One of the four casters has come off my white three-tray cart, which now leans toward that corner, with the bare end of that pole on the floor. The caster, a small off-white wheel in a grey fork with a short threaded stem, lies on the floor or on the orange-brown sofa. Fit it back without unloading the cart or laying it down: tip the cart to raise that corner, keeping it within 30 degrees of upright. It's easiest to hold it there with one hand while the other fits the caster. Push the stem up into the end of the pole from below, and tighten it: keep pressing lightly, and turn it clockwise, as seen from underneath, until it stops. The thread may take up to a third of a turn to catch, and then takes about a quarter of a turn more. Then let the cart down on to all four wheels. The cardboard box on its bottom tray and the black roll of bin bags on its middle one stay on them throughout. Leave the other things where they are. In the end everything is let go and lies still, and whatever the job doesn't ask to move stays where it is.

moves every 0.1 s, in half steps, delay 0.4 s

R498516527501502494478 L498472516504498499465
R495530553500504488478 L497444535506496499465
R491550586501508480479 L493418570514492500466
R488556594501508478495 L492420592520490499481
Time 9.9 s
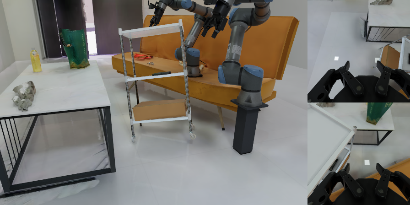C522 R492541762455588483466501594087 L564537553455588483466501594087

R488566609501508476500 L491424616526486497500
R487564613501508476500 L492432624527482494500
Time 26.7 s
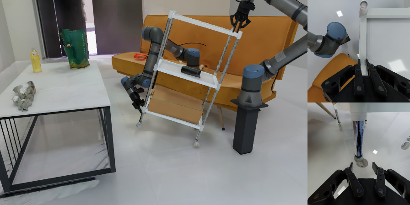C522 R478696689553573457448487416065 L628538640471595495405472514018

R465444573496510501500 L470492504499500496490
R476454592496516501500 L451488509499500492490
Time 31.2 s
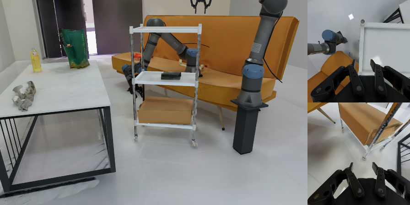C522 R467678724542570443432482429065 L573509650498600490401500515052

hold
hold
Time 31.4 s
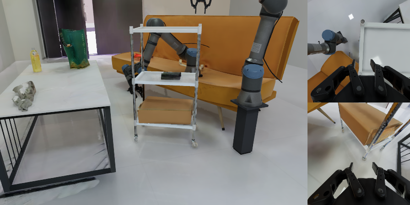C522 R467678724542570443432482429065 L573509650498600490401500515052

hold
hold
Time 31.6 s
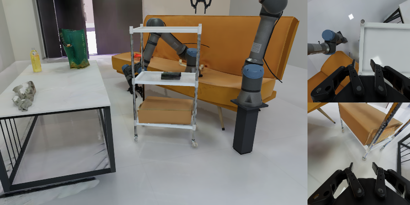C522 R467678724542570443432482429065 L573509650498600490401500515052

done
